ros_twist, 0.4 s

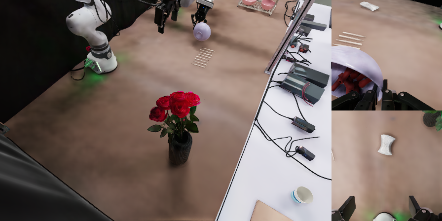R 514 -575 482, -12 3 -99, -2 -100 -3, 87. L 377 63 98, 1 -82 -57, -97 -14 20, 9. Camera 847 -1140 869, -29 48 -83, 86 51 0

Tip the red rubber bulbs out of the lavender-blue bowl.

right_twist: {linear: {x: 0.000, y: 0.000, z: 0.000}, angular: {x: 0.00, y: 0.00, z: 0.00}}
right_gripper: {position: 0.087}
left_twist: {linear: {x: 0.026, y: 0.372, z: -0.006}, angular: {x: -0.51, y: -0.02, z: 0.00}}
left_gripper: {position: 0.000}
